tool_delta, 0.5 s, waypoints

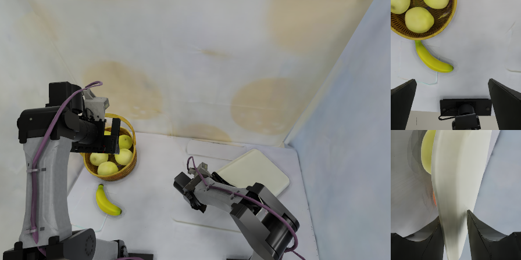R 135 762 306, 63 55 55, 47 -83 29, 24. L -289 530 347, 3 87 49, 100 0 -6, 87. Camera 850, -1 78 62, 100 1 0

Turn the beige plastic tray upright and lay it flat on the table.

R506584484503498501476
